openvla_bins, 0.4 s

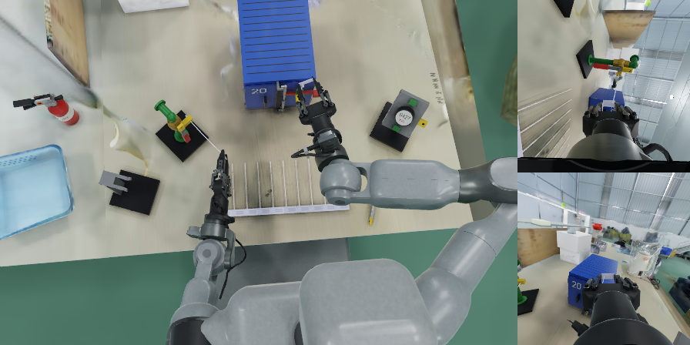R 123 -230 1282, -22 -83 51, 92 -35 -16, 37. L -97 -46 1397, 7 -94 32, -16 -33 -93, 37. Camera 1492, 0 -20 -98

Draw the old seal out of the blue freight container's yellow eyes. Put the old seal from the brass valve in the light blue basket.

129 121 97 130 124 112 96 144 147 121 128 124 134 97
